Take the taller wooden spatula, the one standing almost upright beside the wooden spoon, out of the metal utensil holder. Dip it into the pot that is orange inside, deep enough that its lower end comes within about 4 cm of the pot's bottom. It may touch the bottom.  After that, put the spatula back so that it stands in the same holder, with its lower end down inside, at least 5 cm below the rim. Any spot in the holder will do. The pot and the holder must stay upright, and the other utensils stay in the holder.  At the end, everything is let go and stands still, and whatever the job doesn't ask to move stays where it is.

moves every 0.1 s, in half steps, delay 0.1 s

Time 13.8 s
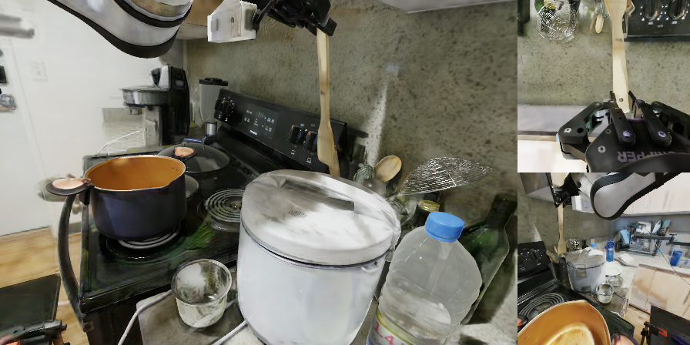C523 R529483376583534544453500588025e383462289

R412494517493486513490
R392496514491484516490
R379500507489484517490
R399506497491486514490
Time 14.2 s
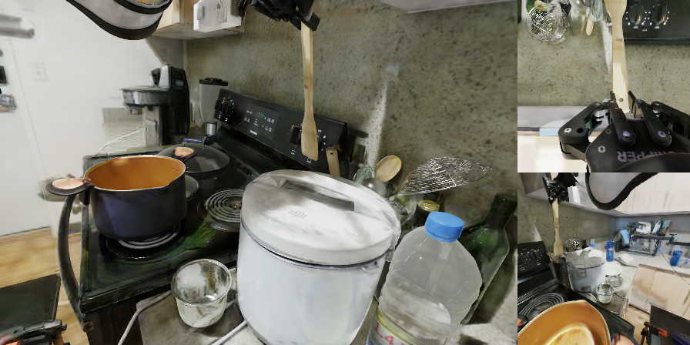C523 R521480382579539548448500585025e381462285

R400510494491486514490
R399514497490486515490
R391516503489484517490
R406512502491488514490
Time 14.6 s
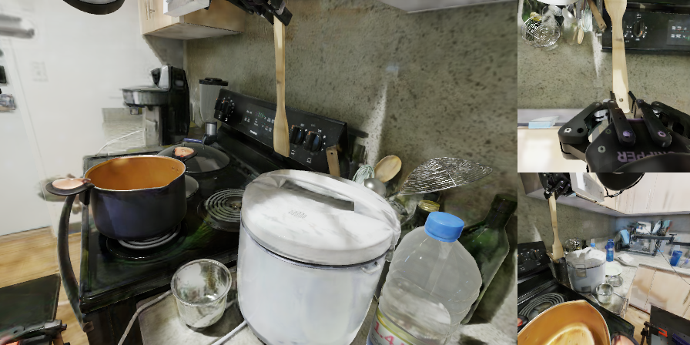C523 R508480384574545551443501582025e375462278

R401512505491486514490
R399512506490486512490
R390514510490486515490
R408512506492488511490
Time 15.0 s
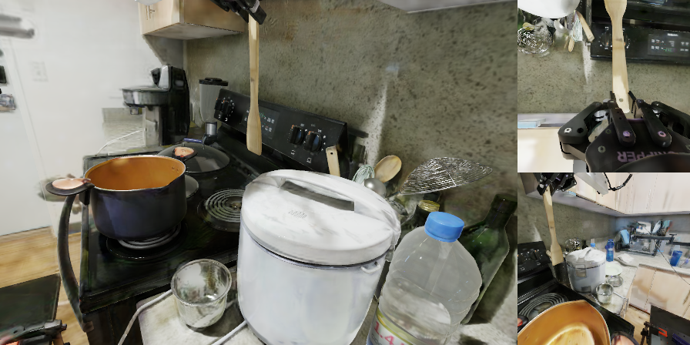C523 R496480387568551553438501578025e372463272

R405512505492488511490
R404514506491488509490
R394516509490486512490
R410514505491490509490
